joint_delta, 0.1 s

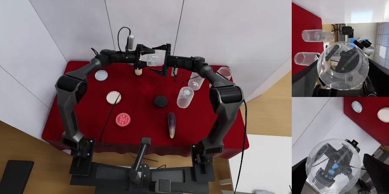R joints 9 106 -73 90 56 22, 415 -42 313, 32 92 -22, -74 9 -67, 99. L joints -17 116 -87 -91 59 22, 418 -26 320, 18 -97 -17, 2 -17 98, 86. Camera -195 -33 976, 50 3 -87, 5 -100 0

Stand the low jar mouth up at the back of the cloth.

R501501491502499505501 L500500500500500500487
